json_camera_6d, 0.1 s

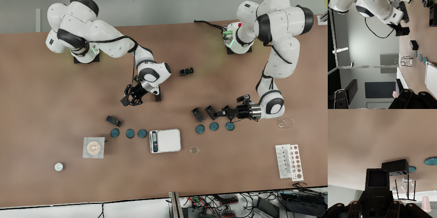R -230 -46 1393, -72 50 49, 58 82 2, 41. L 286 29 1242, -100 9 -1, 0 11 99, 69. Camera 1525, 0 -11 -99
{"right": {"position": [-0.230, -0.046, 1.393], "rotation": [0.394, -0.295, 0.871, 0.576, 0.817, 0.016], "gripper": 0.041}, "left": {"position": [0.286, 0.029, 1.242], "rotation": [-0.094, -0.989, 0.111, -0.002, 0.112, 0.994], "gripper": 0.069}}

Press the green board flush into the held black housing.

{"right": {"position": [-0.236, -0.037, 1.402], "rotation": [0.310, -0.395, 0.865, 0.768, 0.640, 0.017], "gripper": 0.001}, "left": {"position": [0.286, 0.029, 1.242], "rotation": [-0.094, -0.989, 0.112, -0.002, 0.113, 0.994], "gripper": 0.068}}
